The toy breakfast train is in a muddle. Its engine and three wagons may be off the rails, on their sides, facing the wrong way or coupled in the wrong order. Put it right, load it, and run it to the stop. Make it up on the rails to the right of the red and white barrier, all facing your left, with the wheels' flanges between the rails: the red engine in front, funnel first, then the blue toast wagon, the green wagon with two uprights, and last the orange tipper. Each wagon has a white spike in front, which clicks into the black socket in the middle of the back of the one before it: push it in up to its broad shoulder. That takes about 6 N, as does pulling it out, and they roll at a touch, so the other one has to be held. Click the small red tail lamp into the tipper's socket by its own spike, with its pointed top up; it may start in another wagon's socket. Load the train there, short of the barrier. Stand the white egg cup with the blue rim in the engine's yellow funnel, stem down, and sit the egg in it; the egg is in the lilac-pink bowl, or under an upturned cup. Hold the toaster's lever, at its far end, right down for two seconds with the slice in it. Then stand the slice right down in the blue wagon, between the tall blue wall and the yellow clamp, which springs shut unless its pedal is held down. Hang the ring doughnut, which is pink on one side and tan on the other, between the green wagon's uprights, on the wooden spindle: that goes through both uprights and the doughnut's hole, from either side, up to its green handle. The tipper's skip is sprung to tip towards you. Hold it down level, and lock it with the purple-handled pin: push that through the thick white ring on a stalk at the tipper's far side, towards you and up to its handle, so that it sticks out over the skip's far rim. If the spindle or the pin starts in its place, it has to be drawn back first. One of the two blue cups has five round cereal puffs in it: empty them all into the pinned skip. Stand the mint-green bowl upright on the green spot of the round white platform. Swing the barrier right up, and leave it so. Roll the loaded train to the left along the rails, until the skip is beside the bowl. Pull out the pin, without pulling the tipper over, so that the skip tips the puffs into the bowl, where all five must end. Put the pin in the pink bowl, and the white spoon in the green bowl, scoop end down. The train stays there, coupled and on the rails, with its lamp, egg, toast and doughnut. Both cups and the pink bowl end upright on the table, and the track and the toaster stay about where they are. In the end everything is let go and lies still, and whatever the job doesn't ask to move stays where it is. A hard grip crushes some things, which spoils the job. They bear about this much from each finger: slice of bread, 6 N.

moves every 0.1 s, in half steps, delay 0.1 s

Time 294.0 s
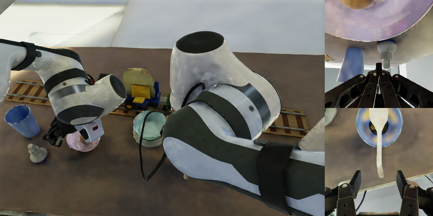C551 R515635319500600497593499463055e593536235 L401656349421562494510503401001e409538271

R505480512508498495500 L507492467492492499500
R503480510506498495500 L507490467492492499500
R501480508506500497500 L507490467492492499500
R501480508 L507492467492492499500
R501480508 L507492467492492499500
R501480508 L507492467492492499500
R501482508 L507492467492494499500
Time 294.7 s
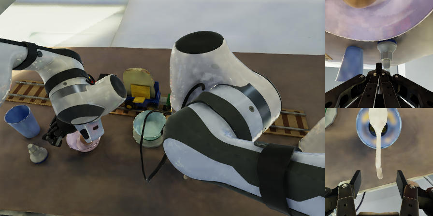C551 R516635320501600498593498464055e593536235 L401656349421561494511504401001e409538272

R501482506 L507492467492494499500
R500488504 L507492467492494499500
R500492504 L507492467492494499500
R500494504 L507492467492494499500
R500494504 L506492471492494499500
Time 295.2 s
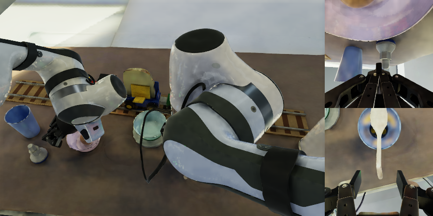C551 R516633320501600500593499465055e594536234 L401656347421561492512503401001e410538272

R500494504 L504492482494498499500
R500494504 L501494490
R498494502 L499494494
R498496502 L497494494
L497494494
